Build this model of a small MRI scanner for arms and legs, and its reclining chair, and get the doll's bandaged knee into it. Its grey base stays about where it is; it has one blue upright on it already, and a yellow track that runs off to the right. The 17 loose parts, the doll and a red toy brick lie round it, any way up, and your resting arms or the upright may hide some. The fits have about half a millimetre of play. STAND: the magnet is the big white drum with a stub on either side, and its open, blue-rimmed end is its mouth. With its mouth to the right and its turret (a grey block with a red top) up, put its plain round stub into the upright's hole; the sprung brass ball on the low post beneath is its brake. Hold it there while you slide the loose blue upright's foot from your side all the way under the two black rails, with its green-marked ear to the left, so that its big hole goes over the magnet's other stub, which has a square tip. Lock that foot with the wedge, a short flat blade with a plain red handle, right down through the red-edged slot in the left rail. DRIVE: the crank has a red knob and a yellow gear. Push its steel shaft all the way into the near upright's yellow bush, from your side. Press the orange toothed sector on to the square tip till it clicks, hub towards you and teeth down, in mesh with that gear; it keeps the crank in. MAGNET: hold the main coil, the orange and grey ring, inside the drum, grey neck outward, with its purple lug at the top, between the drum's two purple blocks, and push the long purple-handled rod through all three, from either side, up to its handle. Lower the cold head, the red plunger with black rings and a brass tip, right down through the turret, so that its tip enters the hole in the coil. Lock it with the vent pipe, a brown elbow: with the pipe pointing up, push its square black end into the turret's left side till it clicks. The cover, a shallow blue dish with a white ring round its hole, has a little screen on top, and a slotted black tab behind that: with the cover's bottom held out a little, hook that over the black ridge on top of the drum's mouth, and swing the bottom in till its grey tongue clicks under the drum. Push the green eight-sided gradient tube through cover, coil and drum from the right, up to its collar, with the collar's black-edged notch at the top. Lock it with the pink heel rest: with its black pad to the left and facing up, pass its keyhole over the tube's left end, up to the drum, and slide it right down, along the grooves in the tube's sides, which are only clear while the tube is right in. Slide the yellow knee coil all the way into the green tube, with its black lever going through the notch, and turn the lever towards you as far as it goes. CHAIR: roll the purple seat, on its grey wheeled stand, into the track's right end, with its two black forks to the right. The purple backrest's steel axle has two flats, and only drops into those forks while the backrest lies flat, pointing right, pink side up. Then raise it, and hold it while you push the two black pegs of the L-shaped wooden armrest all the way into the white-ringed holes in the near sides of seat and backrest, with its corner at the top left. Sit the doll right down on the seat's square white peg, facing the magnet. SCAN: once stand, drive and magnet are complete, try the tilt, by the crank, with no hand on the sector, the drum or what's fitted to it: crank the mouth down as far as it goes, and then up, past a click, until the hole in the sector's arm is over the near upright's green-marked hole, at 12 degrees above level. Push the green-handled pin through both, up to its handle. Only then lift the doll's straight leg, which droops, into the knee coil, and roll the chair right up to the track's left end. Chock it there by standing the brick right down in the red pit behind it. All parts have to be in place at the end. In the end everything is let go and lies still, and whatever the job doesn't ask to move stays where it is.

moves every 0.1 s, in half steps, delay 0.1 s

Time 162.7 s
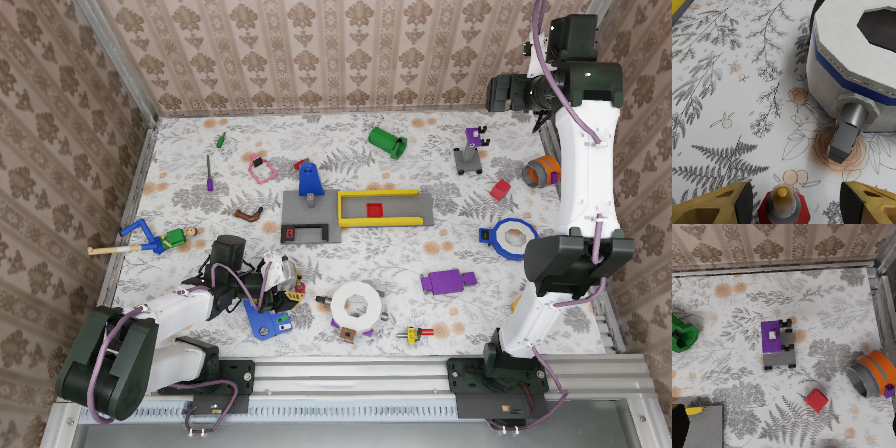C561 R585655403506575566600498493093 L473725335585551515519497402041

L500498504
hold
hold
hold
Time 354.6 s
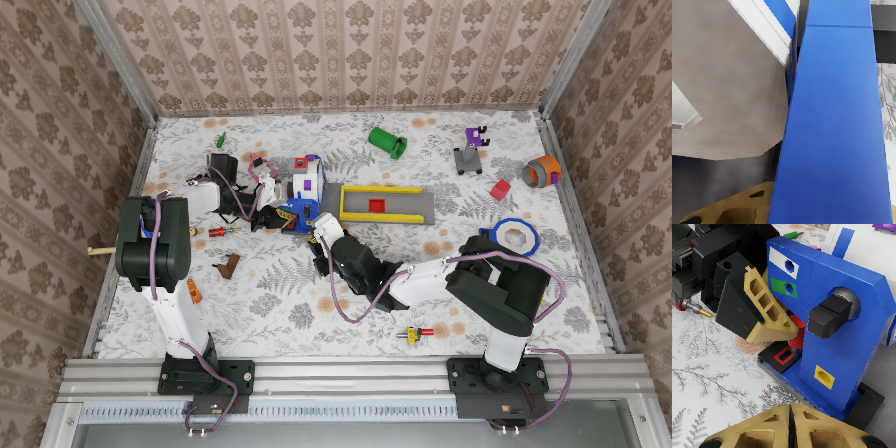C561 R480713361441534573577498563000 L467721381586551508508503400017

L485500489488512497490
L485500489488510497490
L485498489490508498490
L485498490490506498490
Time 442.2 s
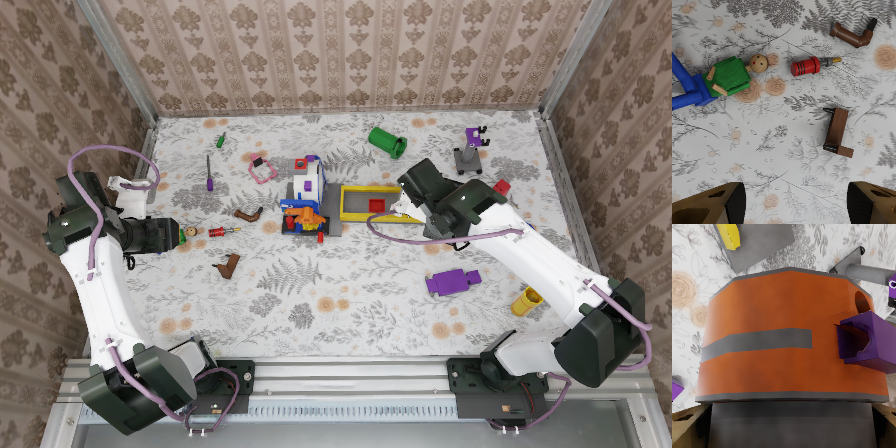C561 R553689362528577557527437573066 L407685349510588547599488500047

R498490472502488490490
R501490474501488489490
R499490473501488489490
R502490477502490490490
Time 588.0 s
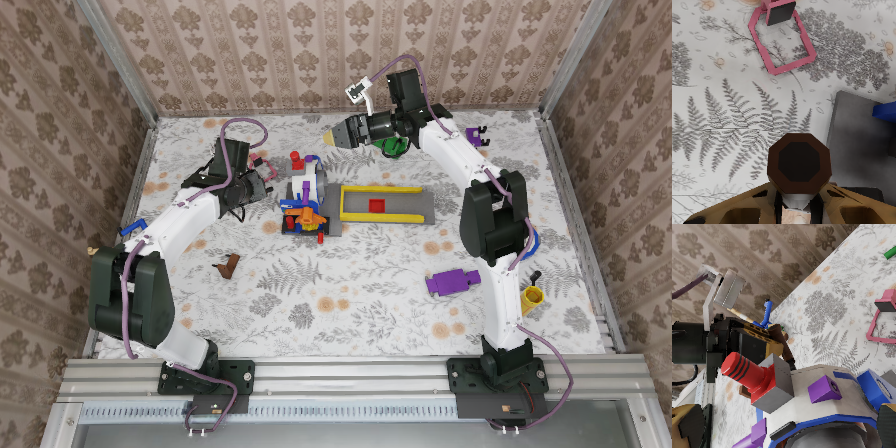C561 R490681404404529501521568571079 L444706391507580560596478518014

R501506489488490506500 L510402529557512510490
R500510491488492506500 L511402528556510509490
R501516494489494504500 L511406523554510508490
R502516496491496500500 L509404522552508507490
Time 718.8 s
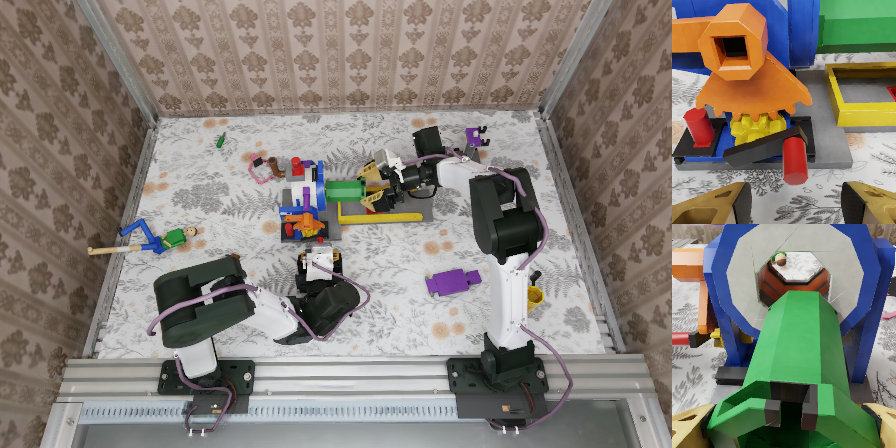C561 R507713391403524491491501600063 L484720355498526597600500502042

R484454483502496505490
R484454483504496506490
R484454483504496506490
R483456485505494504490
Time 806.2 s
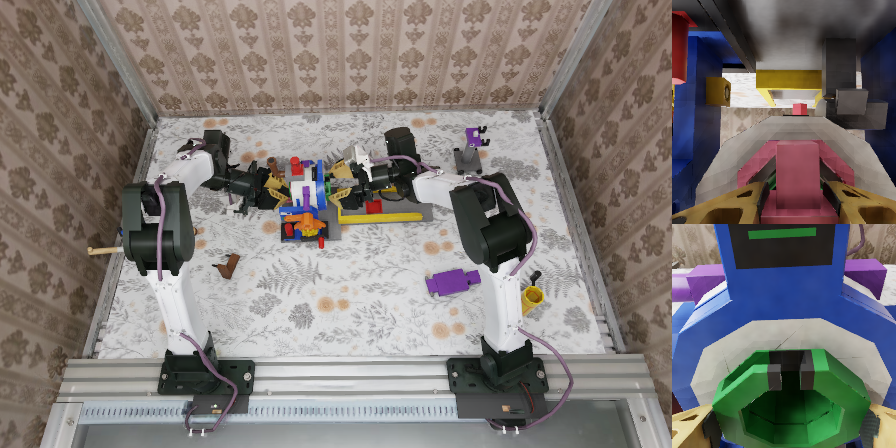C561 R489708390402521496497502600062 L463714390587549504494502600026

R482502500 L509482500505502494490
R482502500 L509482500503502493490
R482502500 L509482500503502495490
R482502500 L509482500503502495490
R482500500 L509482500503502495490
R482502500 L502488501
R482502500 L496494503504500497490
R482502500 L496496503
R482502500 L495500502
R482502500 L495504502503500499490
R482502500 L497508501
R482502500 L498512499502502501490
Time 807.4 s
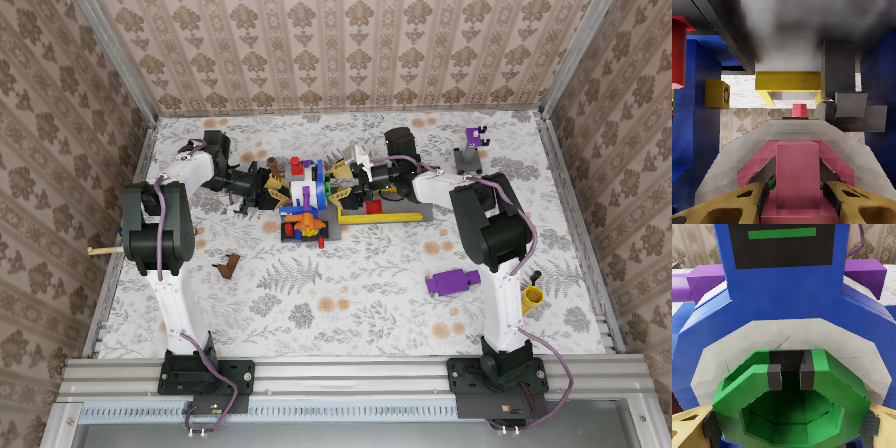C561 R489708390402521496497502600062 L463714390587549504494502600026

R482502500 L498514499
R482502500 L498518499503502504490
R482502500 L498516499
R482502500 L498516499
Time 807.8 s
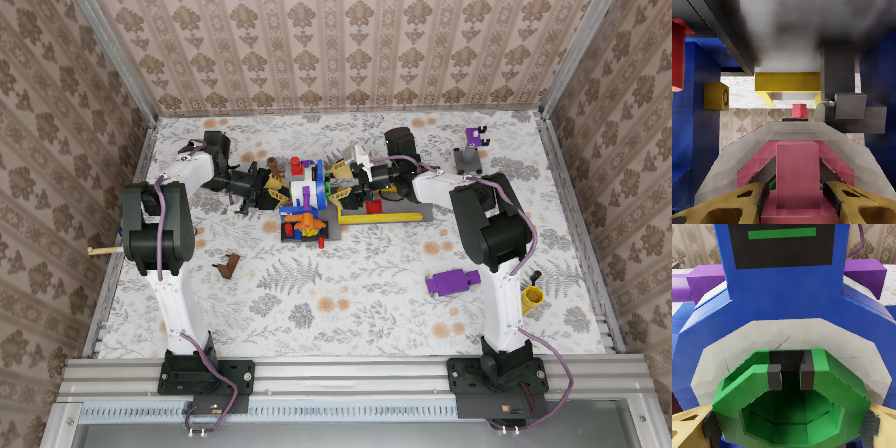C561 R489708390402521496497502600062 L463714390587549504494501600026

R482500500 L498516499
R482502500 L498516499
R482502500 L498514499
R482502500 L498514499
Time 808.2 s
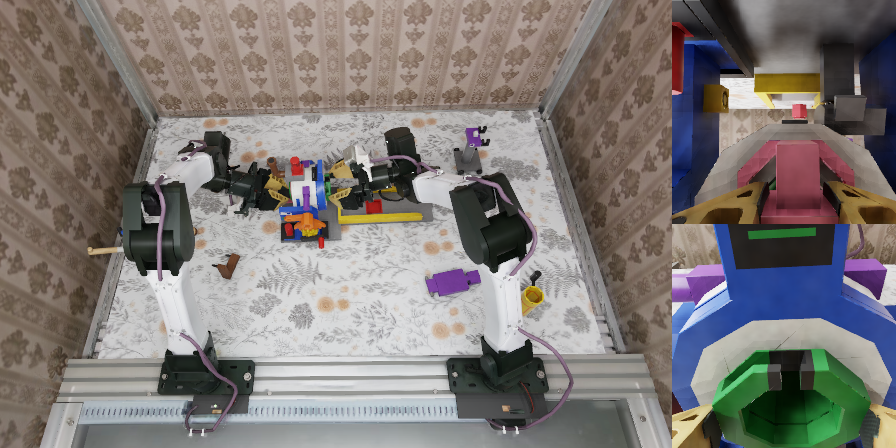C561 R489708390402521496497502600062 L463714390587549504494501600026

R482502500 L498514499
R482502500 L498512499
R482502500 L498514499
R482502500 L498512499
R482500500 L498512499
R482500500 L498512499
R482502500 L498512499
R482502500 L498512499
R482502500 L498512499
R482502500 L498510499
R482502500 L498510499
R482502500 L498510499
R482502500 L498510499
R482502500 L498510499
R482502500 L498510499
R482502500 L498510499
R482502500 L498510499
R482502500 L498510499
R482502500 L497510501498500499490
R482502500 L495510502
R482502500 L496510500497500496490
R482502500 L496510500
R482502500 L496510500495500496490
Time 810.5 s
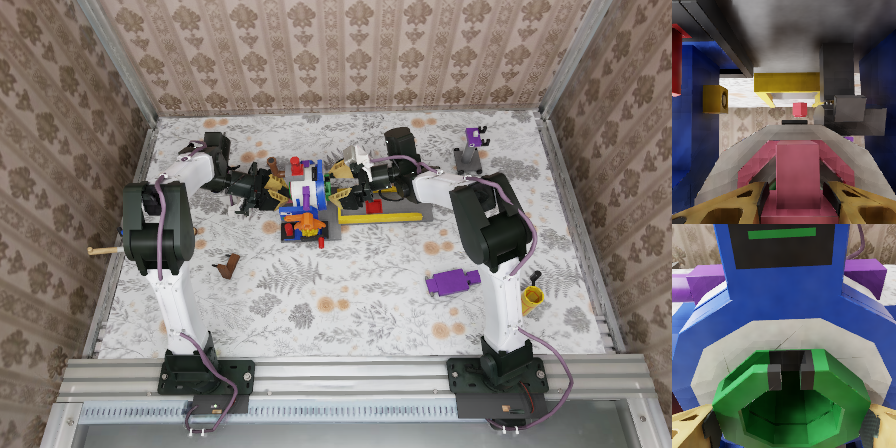C561 R489708390402521496497502600062 L463715390588548504495501600026

R482500500 L496512500496500494490
R482502500 L496512500
R483502499505502498490 L493514501499500497490
R483502499505502498490 L496514500
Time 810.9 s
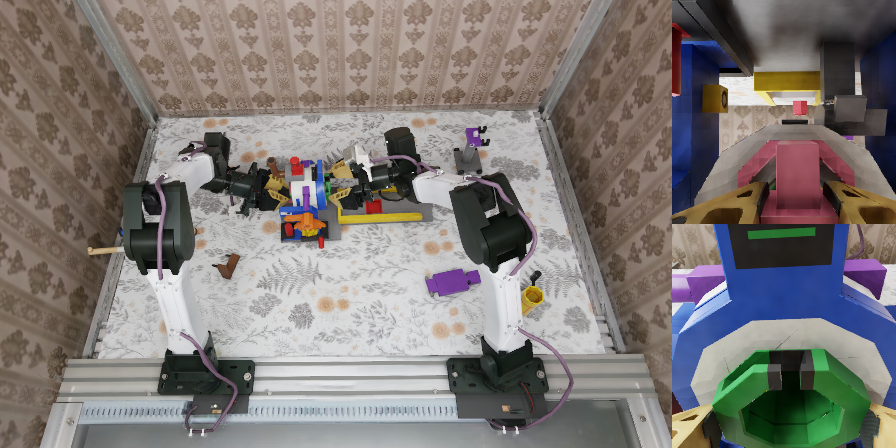C561 R489708390402521496497503600062 L463715390588547504495501600026

R483502499505502498490 L498516499500500500490
R483502499505502498490 L498516499
R483502499 L498518499504500502490
R483502499 L498516499
R483502499 L498516499
R483502499 L498514499
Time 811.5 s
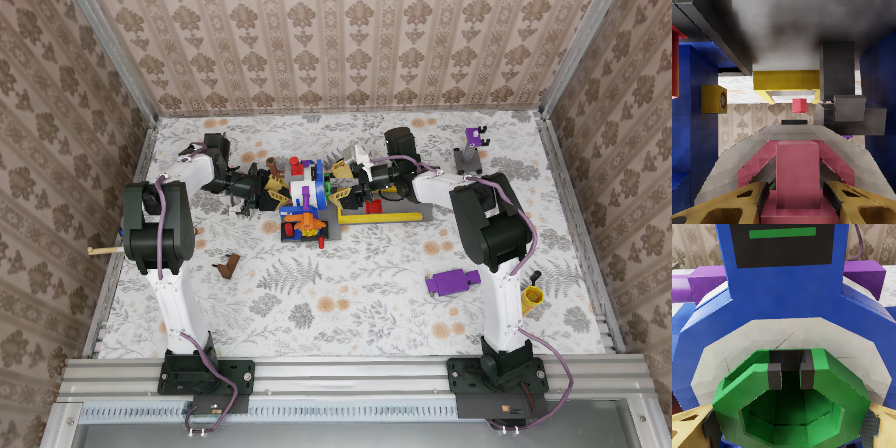C561 R489708391402521496497502600062 L463715390589546505495500600026

R483502499 L498514499
R483502499 L498514499
R483502499 L498514499
R483504499 L498514499
R483504499 L498514499
R483504499 L498514499
R483502499 L498514499
R483502499 L498514499
R483502499 L498514499
R483504499 L498514499
R483502499 L496508500
R483504499 L493504501499498502490
R483504499 L493504501499498502524
R483504499 L494504499499498502524
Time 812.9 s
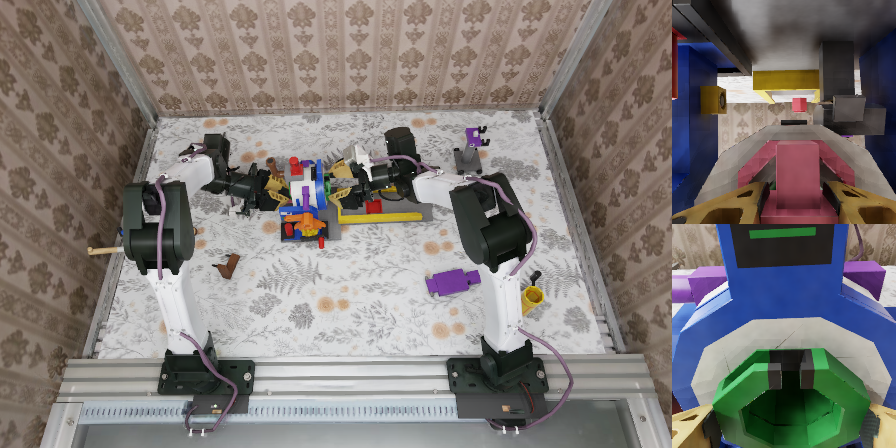C561 R489708391402521496497502600062 L463715390589546505495500600027

R483504499 L494502499499498502520
R483504499 L495488491494498495500
R483504499 L498478490493498492500
R483504499 L499476488491498491500
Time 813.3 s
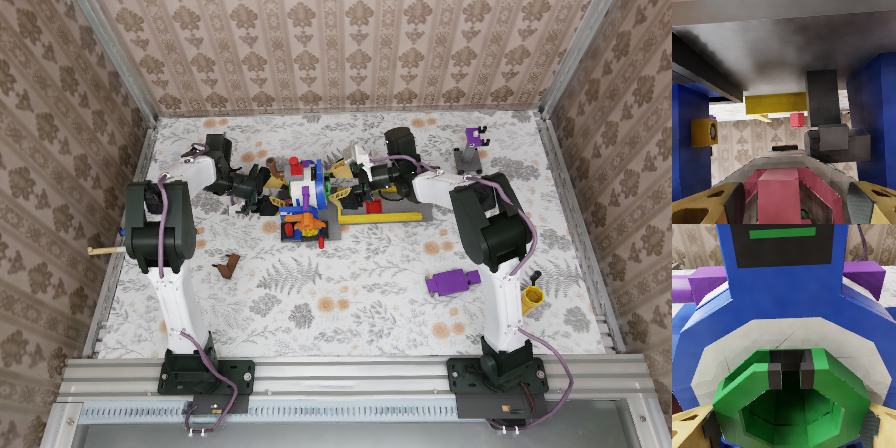C561 R489708391402521496497502600062 L463719392586550507495495600048

R483504499 L485470489489498490500
R483504499 L473464487491498491500
R483504499 L466458488494500490500
R483504499 L460452496497498492500
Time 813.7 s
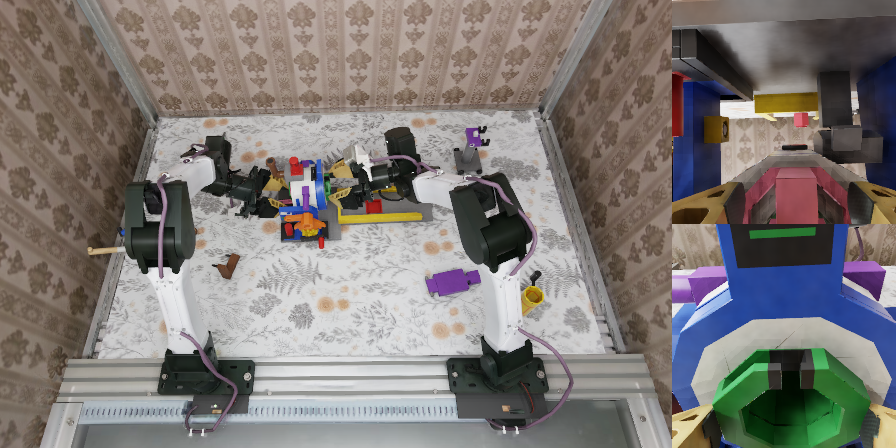C561 R489708391402521496497502600062 L462719390586550504496498600048

R483504499 L467454500500498491500
R483502499 L475458497497500492500
R483502499 L479460497497500492500
R483504499 L479460499497500492500
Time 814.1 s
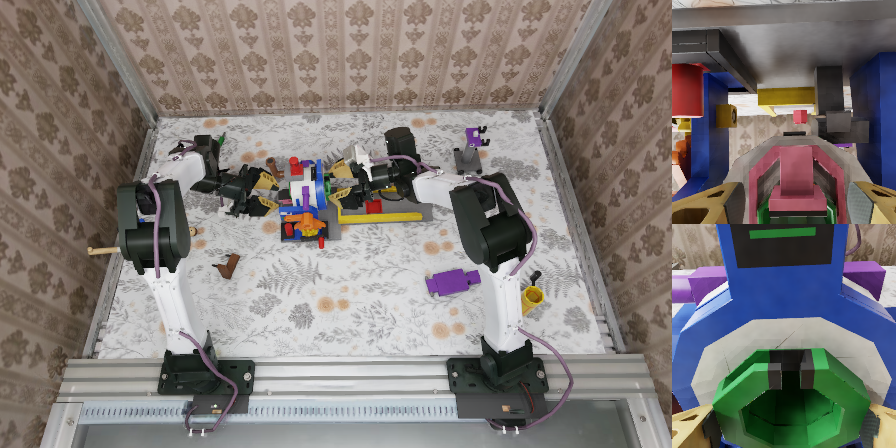C561 R489708391402521496497502600062 L457716390586550505496498600048

R483504499 L477466498495498491500
R483504499 L477468498495498491500
R483504499 L479470499495498491500
R483504499 L483472499495498491500
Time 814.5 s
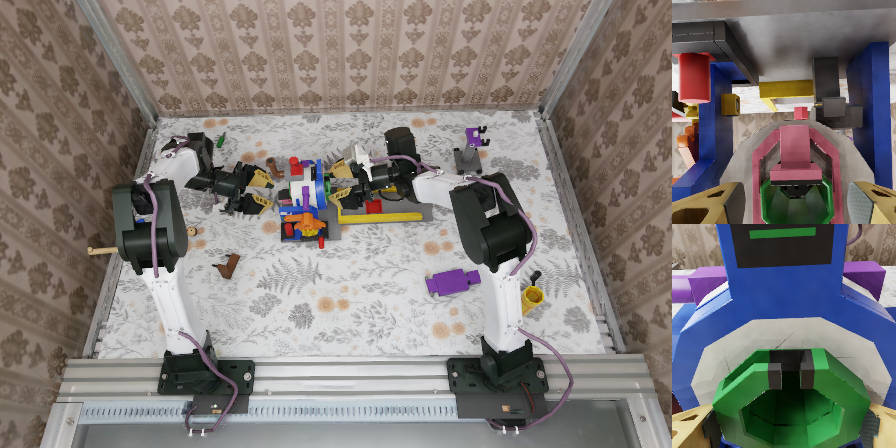C561 R489708391402521496497502600062 L454714389586550505496497600048

R483504499 L489474499495498491500
R483504499 L491476500495498491500
R483504499 L495476502495496491500
R483504499 L494476504495496491500
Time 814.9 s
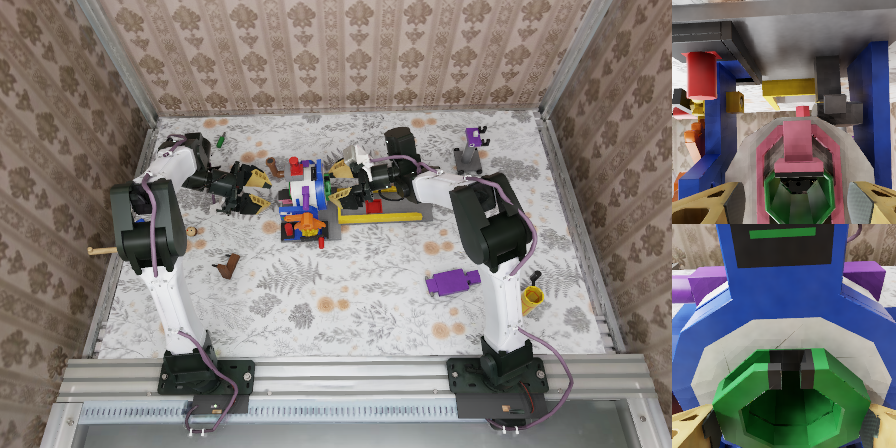C561 R489708391402521496497502600062 L453713389586550504497497600048

R483504499 L494476504495496491500
R483504499 L494476504495496491500
R483504499 L495482502497496492500
R483504499 L498488499498498495500
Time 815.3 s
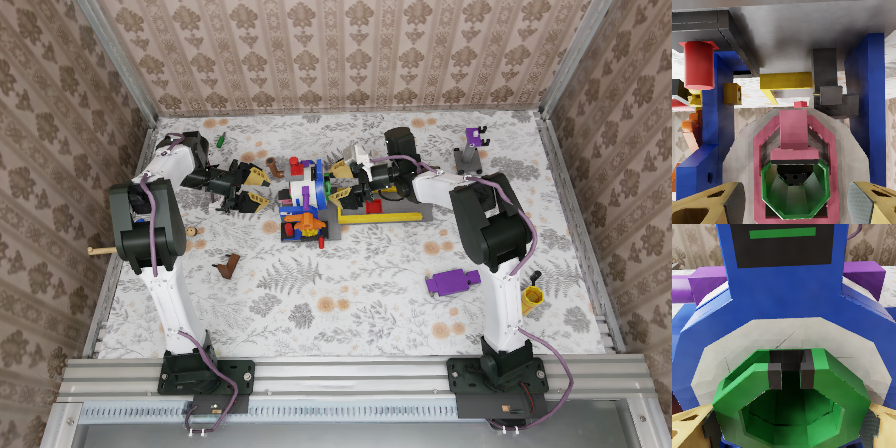C561 R489708391402521496497502600062 L452711390587548505496498600048

R483504499 L501494498
R483504499
R483504499
R483504499
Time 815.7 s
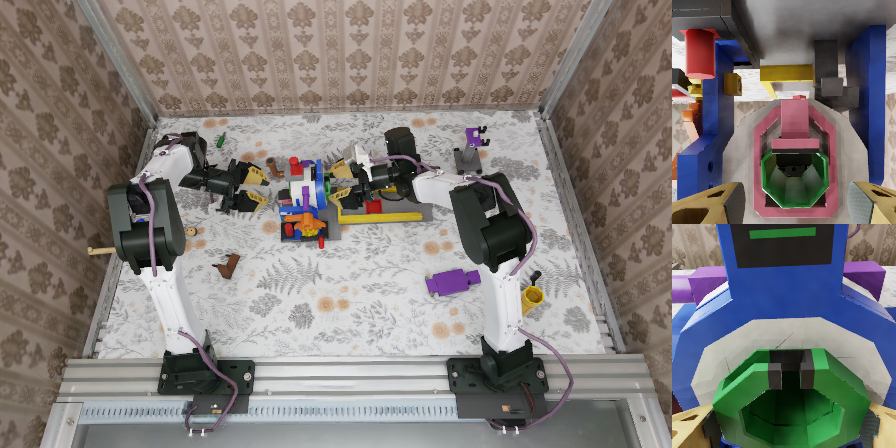C561 R489708391402521496497502600062 L452710389588546505495499600048

R483504499
R488502501
R494502504503502499490
R496502505
R496502505
R496502505504502502490
R496502505
R494504504
R496504505503502504490
R494504504
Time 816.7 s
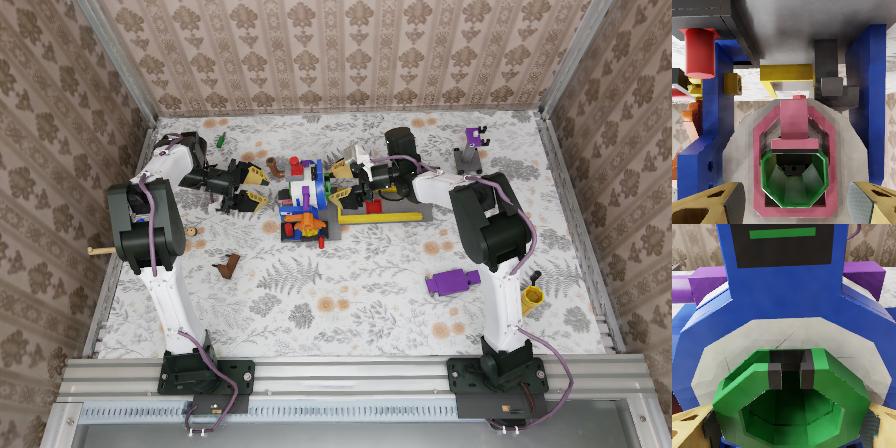C561 R489708391402520496496502600062 L452710389588546505495499600048

R494504504
R494504504503504504490
R494504504
R494504504
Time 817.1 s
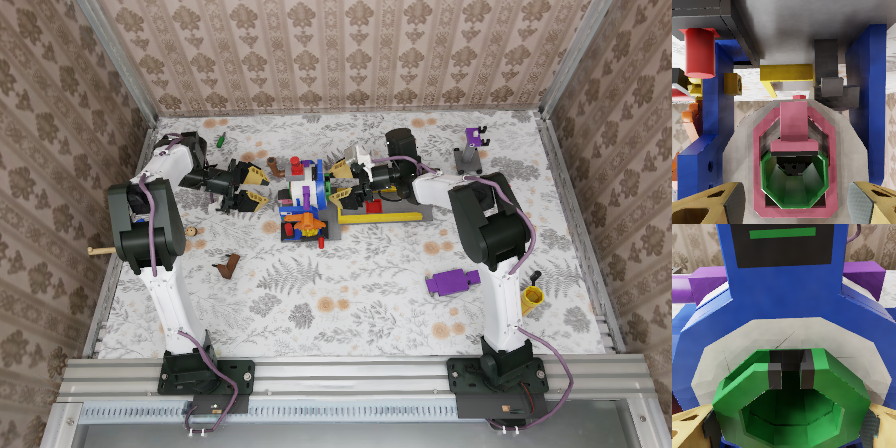C561 R489708391402518496496502600062 L452710389588546505495499600048

R494504504503504504490
R494504504
R494502504
R496502505504504502490
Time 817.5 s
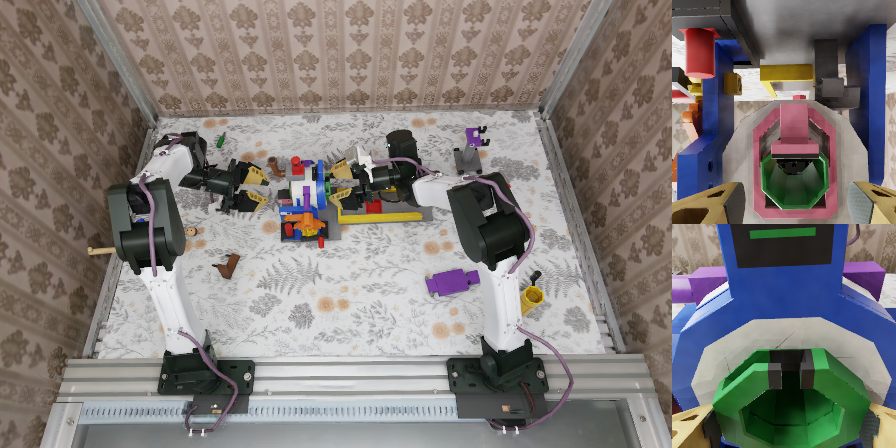C561 R489708391401517496496502600062 L452710389588546505495499600048

R494502504
R494502504503504504490
R494504504
R494504504
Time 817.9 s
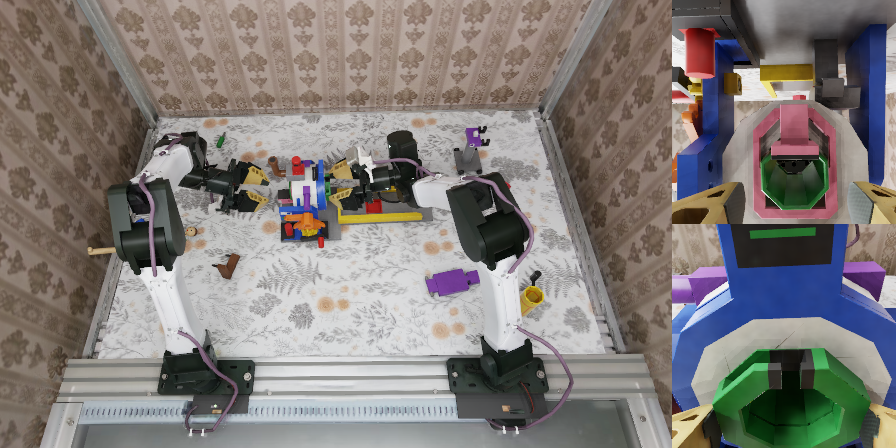C561 R489709391401515496496502600062 L452710389588546505495499600048

R494502504
R494502504504504502490
R494502504
R494502504
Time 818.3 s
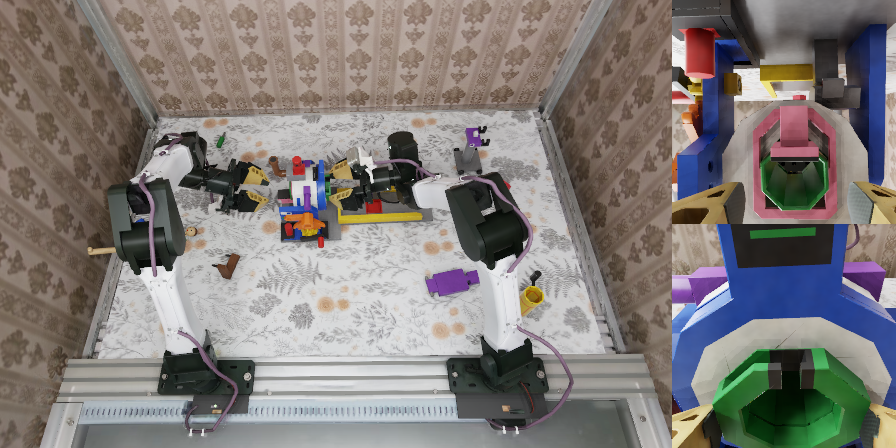C561 R489709391401514496496502600062 L452710389588546505495499600048

R494502504
R494502504
R494502504
R494502504
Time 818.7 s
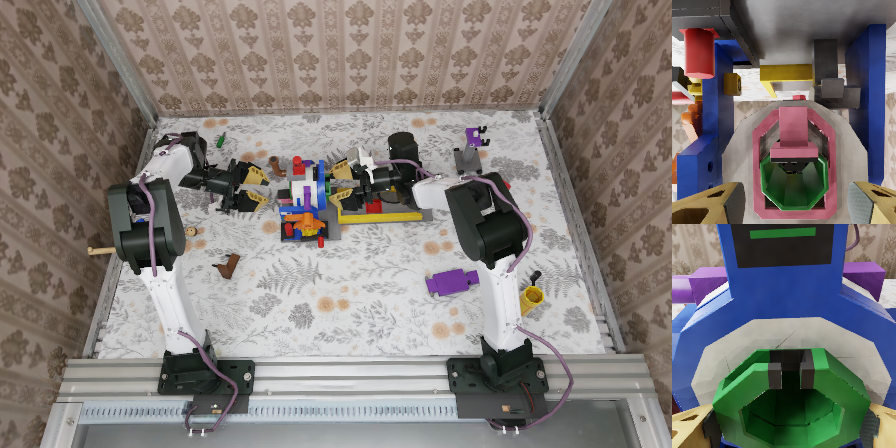C561 R489709391401514496496502600062 L452710389588546505495499600048

R494502504
R494502504
R494502504
R494502504
R494502504
R494502504
R494502504
R494502504503504499523
R494502504503504499523
R496502505503504499520
R502512505495506496500
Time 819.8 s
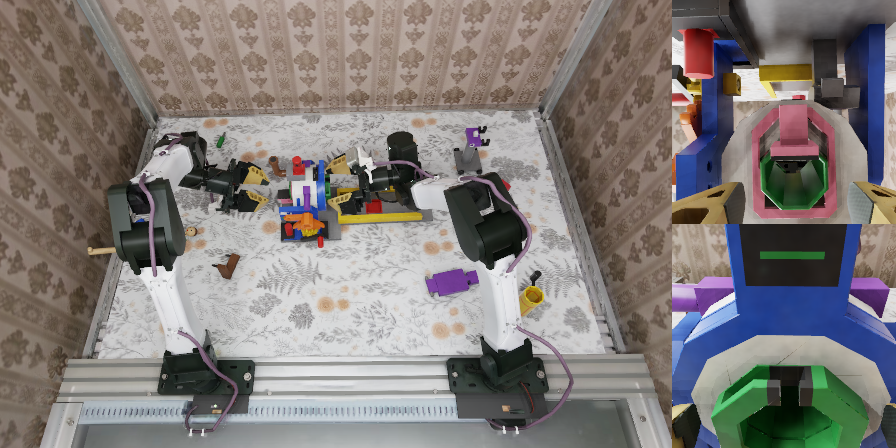C561 R487707390401512495495498600083 L452710389588546505495499600048

R506516507493506497500
R506516507491506496500
R521514508494506495500
R532512506494504495500
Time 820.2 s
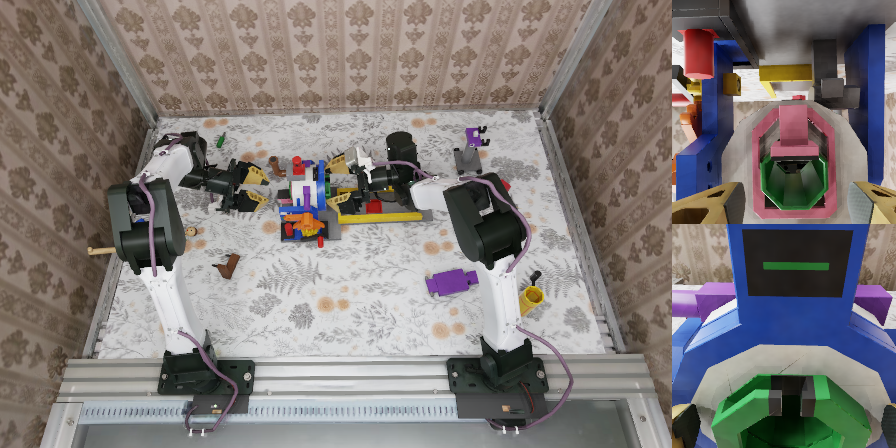C561 R487707390401512496495498600083 L452710389588547505495499600048

R537510502494504495500
R542506500495502496500
R538502494
R532496489
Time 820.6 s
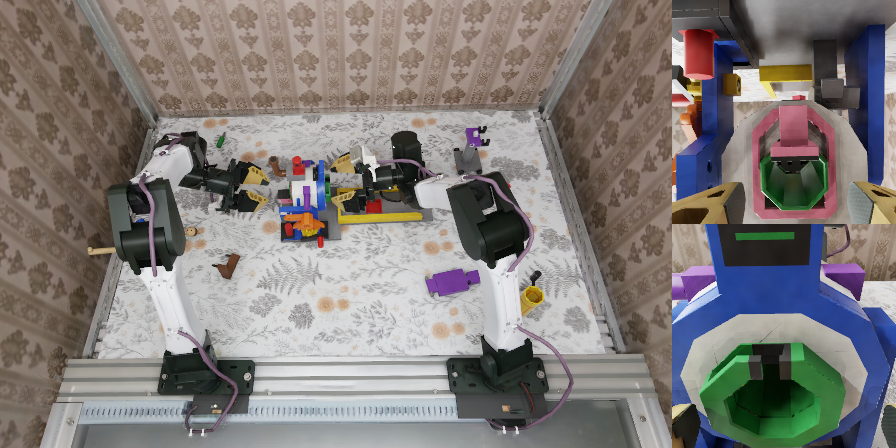C561 R491709393401514499499501600083 L452710389588547505495499600048

R530492483
R529486481
R529482481
R526478482501494503500
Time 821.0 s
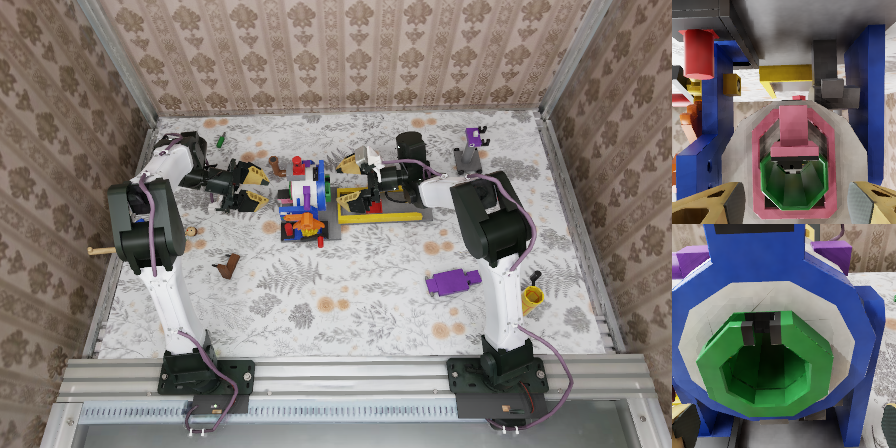C561 R494711393401515499499502600083 L452710389588547505495499600048

R520474481503494504500
R517474479503494504500
R512474479503494504500
R511472481503494504500
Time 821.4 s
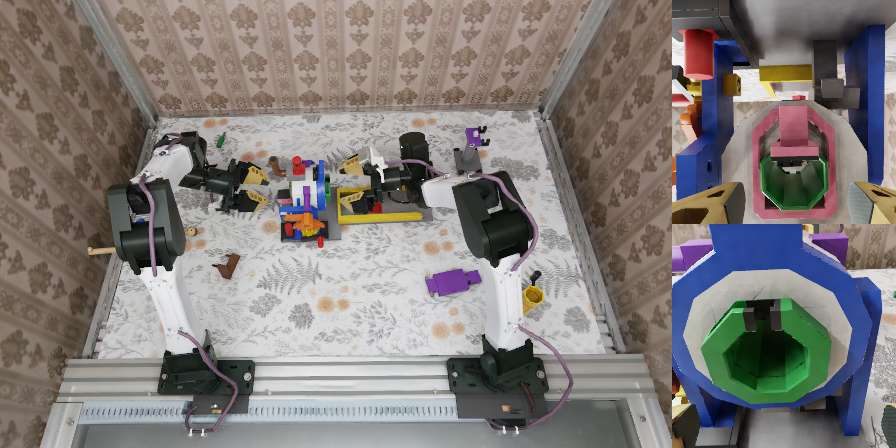C561 R495711393401515499500503600083 L452710389588547505495499600048

R512472484503494504500
R512472484503494504500
R510476487504496502500
R507488490
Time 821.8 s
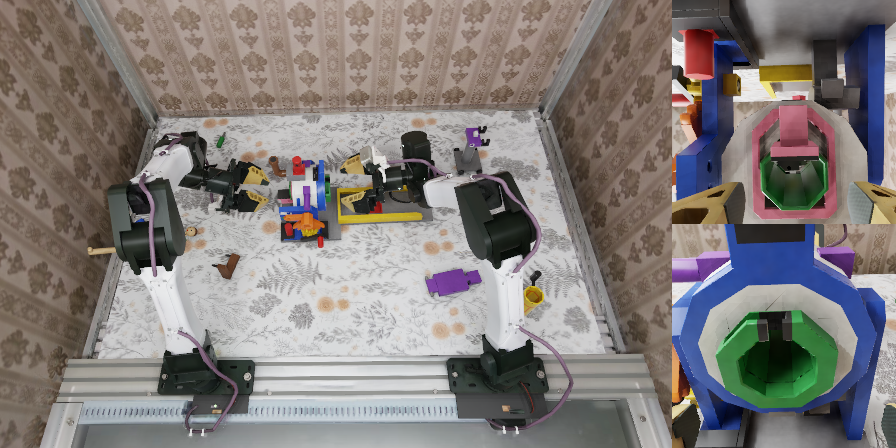C561 R496708392401514498498501600083 L452710389588547505495499600048

R503502493
R500510496
R501508498
R499506502
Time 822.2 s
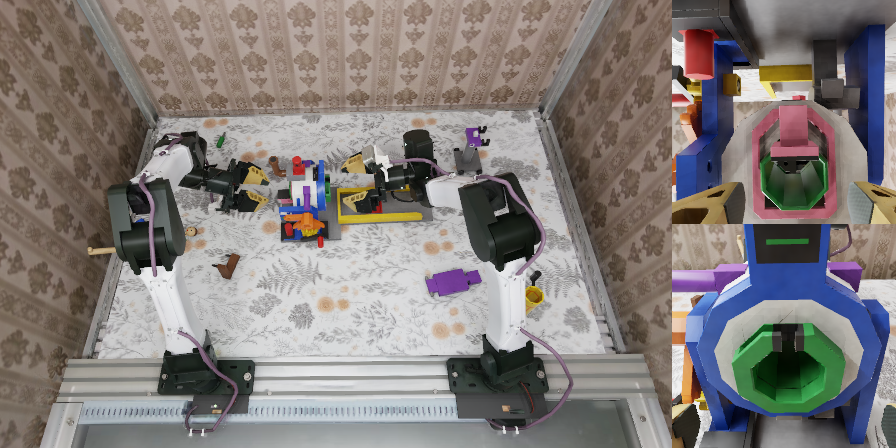C561 R497707391401514497497501600083 L452710389588547505495499600048

R499504502
hold
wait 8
R511502496497502496500
R520502490495504491500
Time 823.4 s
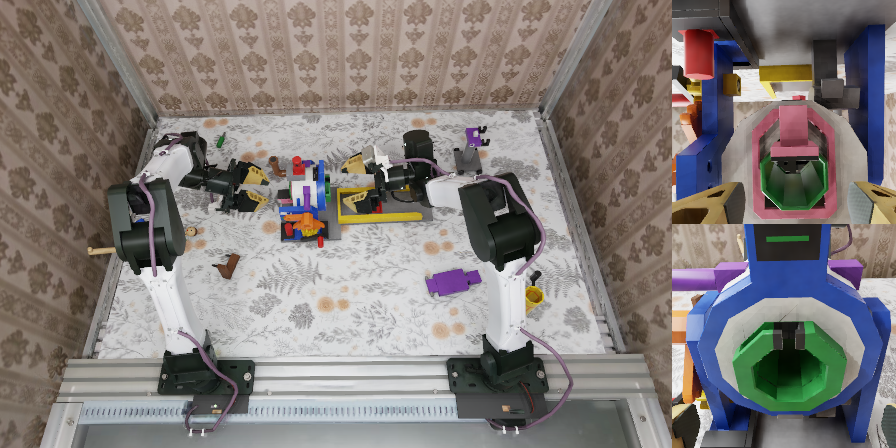C561 R497707391401514497497501600083 L452710389588547505495499600048

R541500479491510482491
R556490471488514474491
R571482467486518469488
R578488462484520464492
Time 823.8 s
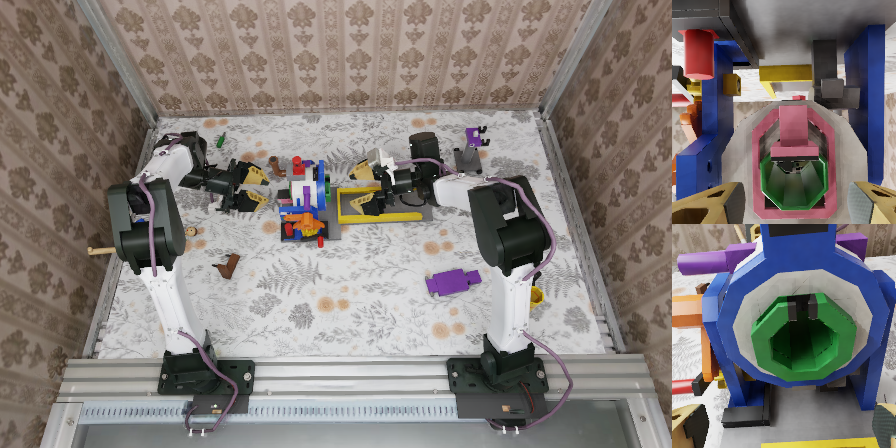C561 R504706388403523501502507600071 L452710389588547505495499600048

R585504452478520458488
R587514446472520456491
R566518454477516465500
R568516450478516463492
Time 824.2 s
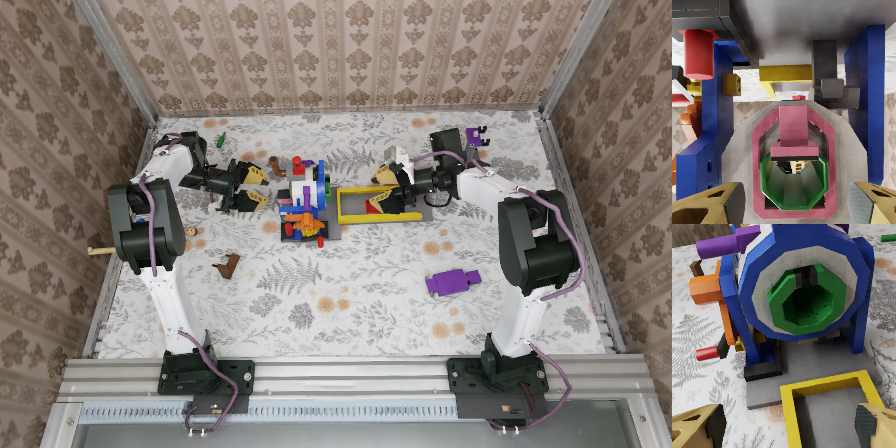C561 R514704384408538508513512598059 L452710389588547505495499600048

R572516446476516462492
R562510454480514468500
R569504453479514466491
R574506447476516462491
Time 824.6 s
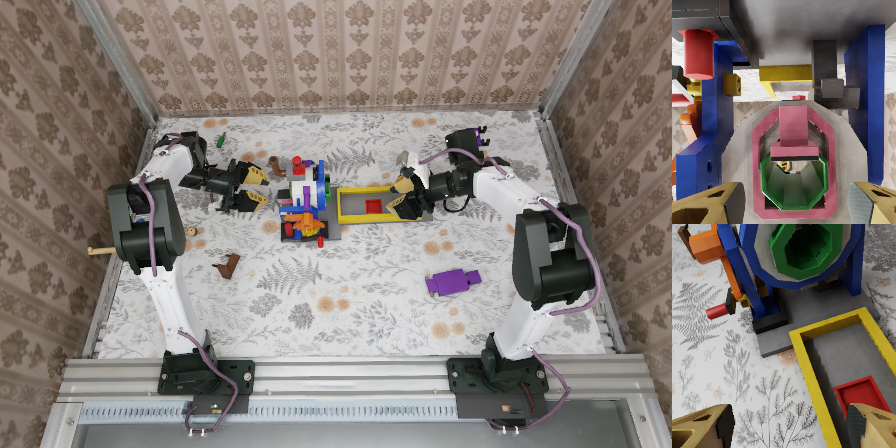C561 R524704378416552511524518596050 L452710389588547505495499600048

R564506453480512468500
R569498453481514466500
R572494450480514464500
R562494458483512470500
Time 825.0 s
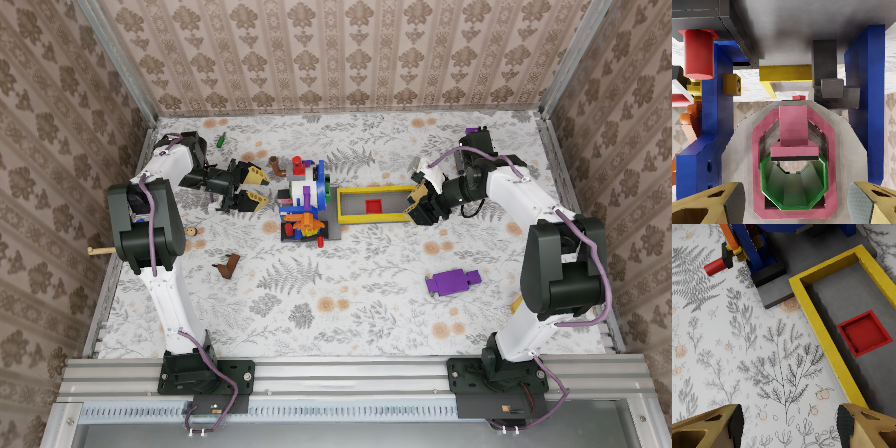C561 R534706373426566511534523591043 L452710389588547505495499600048

R569488457482514467500
R574484456481514465500
R564482464486512469500
R568480459485514466500
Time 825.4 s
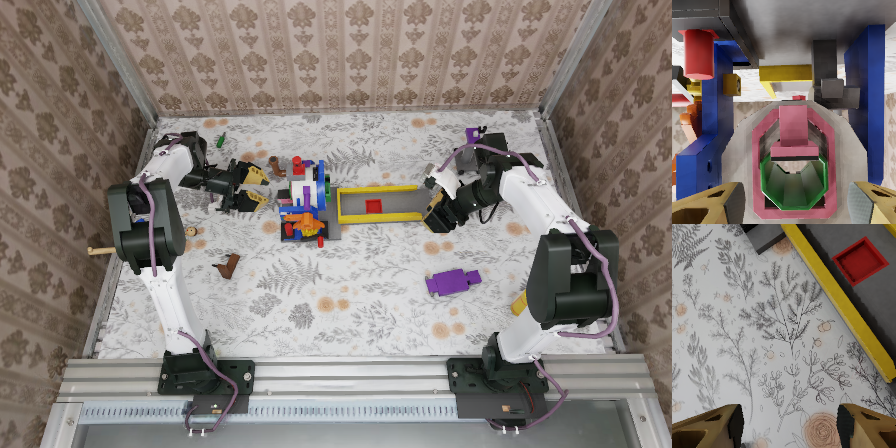C561 R546706367439579510546525585043 L452710389588547505495499600048

R573482453482514463500
R564484459484512468500
R570482456482514467500
R576484452480516464500
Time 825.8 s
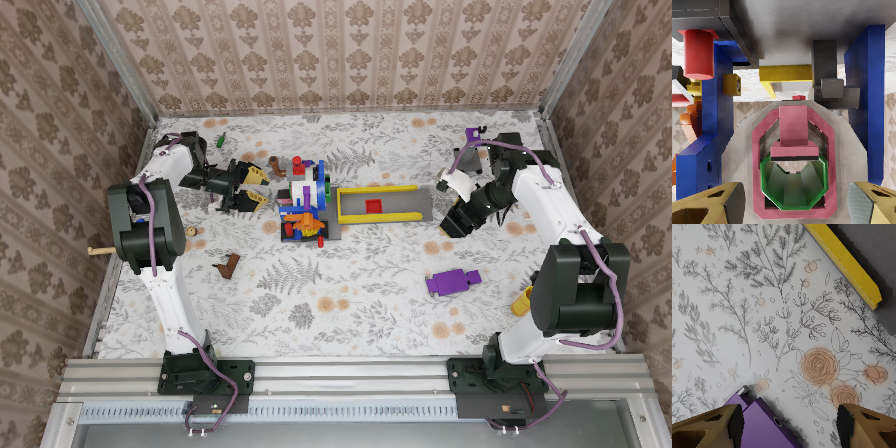C561 R555705362452587507555524580043 L452710389588547505495499600048

R566482458484514468500
R571480454483514465500
R576480447480516464500
R566480454482516467500
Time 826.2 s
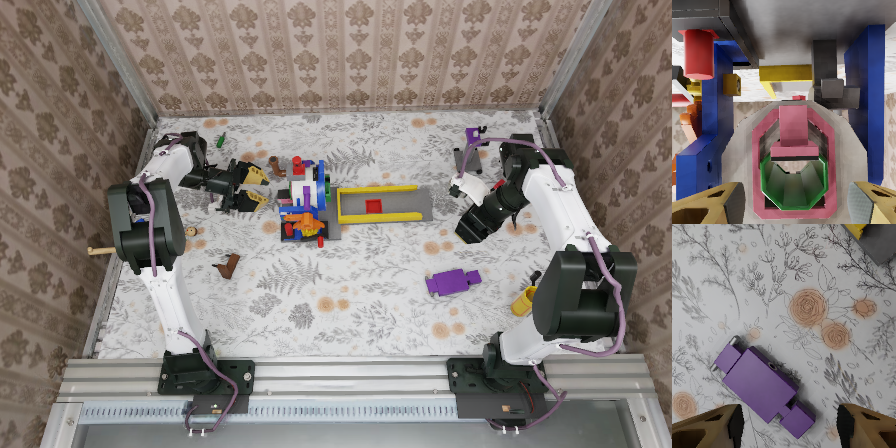C561 R563704357464593504562521575043 L452710389588547505495499600048

R572480450481518466500
R579480447478518463500
R569480453481516466500
R572478450480518464500
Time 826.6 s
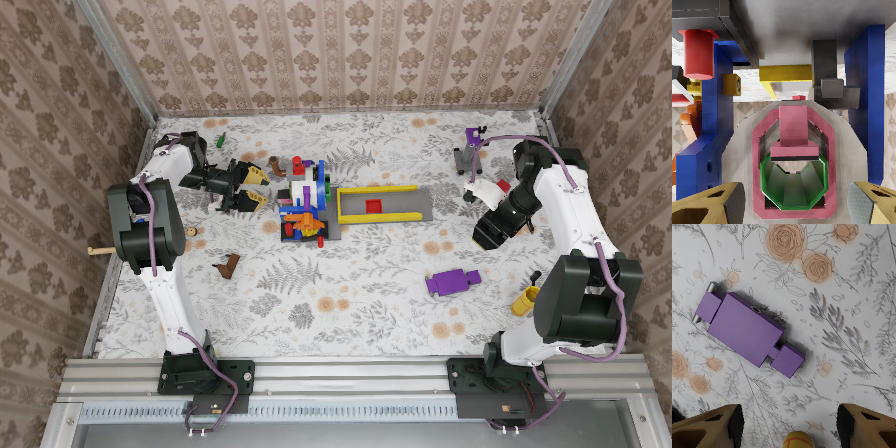C561 R575703351480598498572516568043 L452710389588547505495499600048

R574476447479518461500
R568476450482518467500
R565476451482516467500
R559476455483514470500
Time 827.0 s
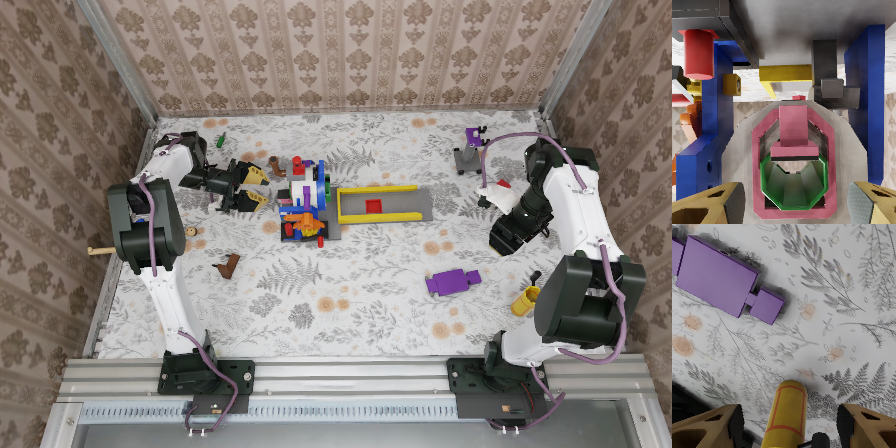C561 R583703347491599492577512562043 L452710389588547505495499600048

R555476458483514470500
R549476461486512473500
R535478468490510480500
R532478471491508482500
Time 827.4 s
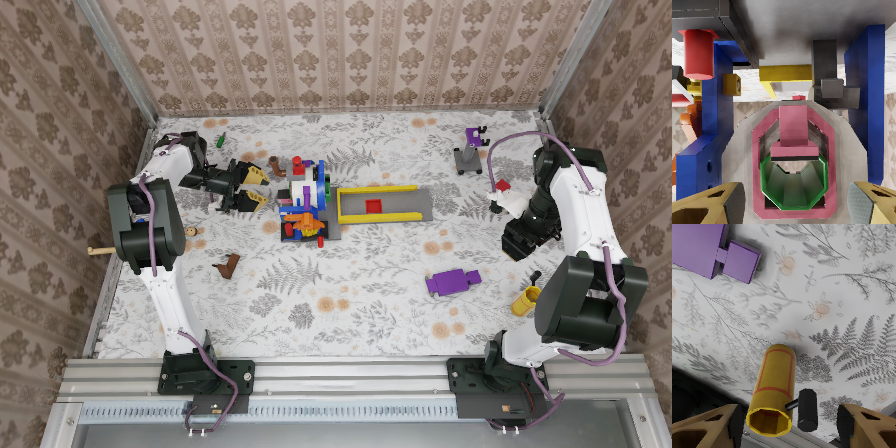C561 R590702344501599487581507558043 L452710389588547505495499600048

R529478472490508484500
R530478470490508484500
R527478471490508484500
R526478473490508484500
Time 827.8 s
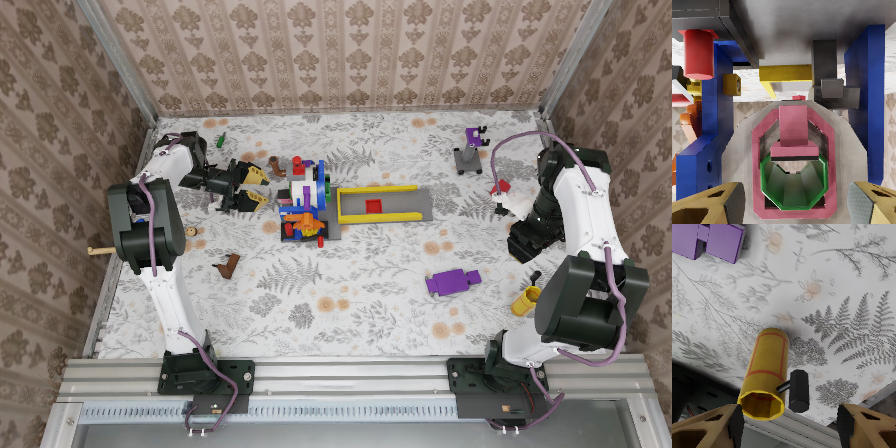C561 R593702342505599484583504556043 L452710389588547505495499600048

R526478473490508484500
R524480474492508485500
R519480478493506488500
R514480480494504490500
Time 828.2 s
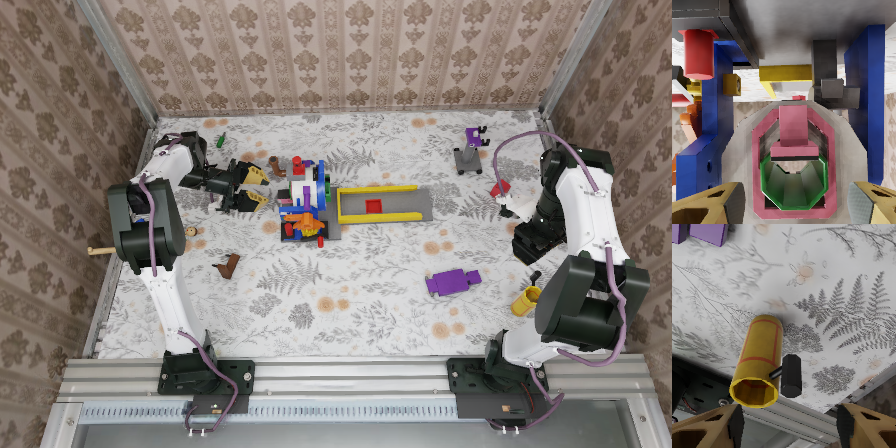C561 R595701340509598482584502554043 L452710389588547505495499600048

R511482481495504491500
R509482480494504493500
R509482482494504493500
R508482484496504494500
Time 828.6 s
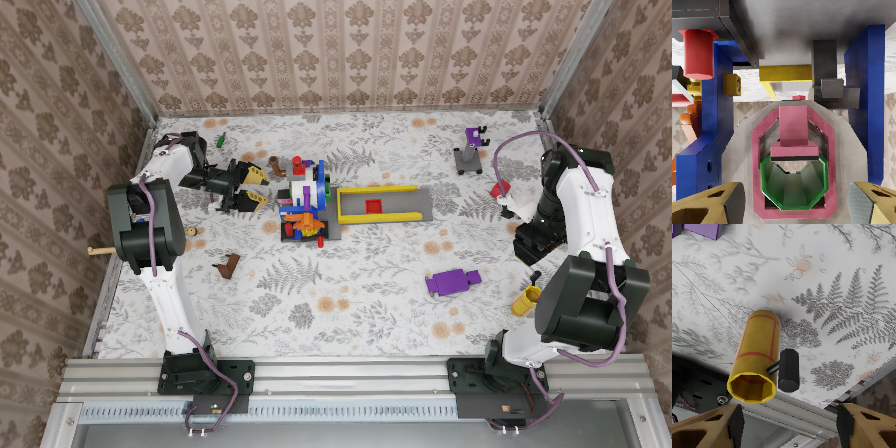C561 R596701339511598481585501553043 L452710389588547505495499600048

R505488489498502495500
R503494493
hold
hold
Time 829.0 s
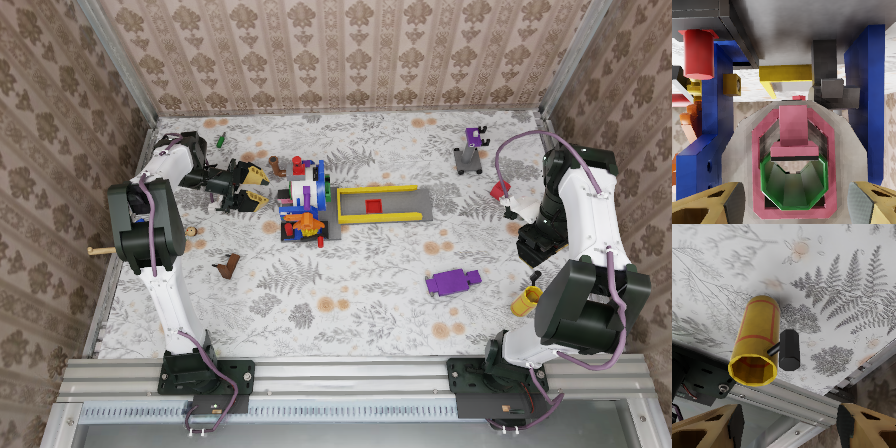C561 R597699338513597480585500553043 L452710389588547505495499600048

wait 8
R499518502
R500536500
R504550497
R503558493
